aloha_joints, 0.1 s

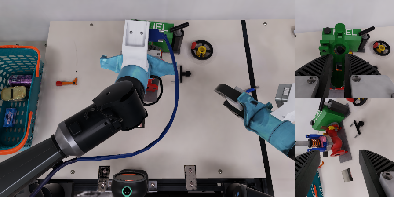R joints -21 50 -34 54 53 -5, 260 -209 201, 68 44 -58, -29 -57 -77, 58. L joints -56 97 -85 46 52 -67, 372 -2 242, 78 -12 -62, -12 -99 3, 18. Camera 106 -15 709, 28 1 -96, 0 -100 -1
[-0.969, 1.688, -1.476, 0.795, 0.912, -1.161, 0.19, -0.366, 0.875, -0.594, 0.948, 0.928, -0.094, 0.62]

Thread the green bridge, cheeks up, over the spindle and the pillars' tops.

[-0.964, 1.689, -1.433, 0.805, 0.867, -1.178, 0.00, -0.366, 0.875, -0.594, 0.948, 0.928, -0.094, 0.62]
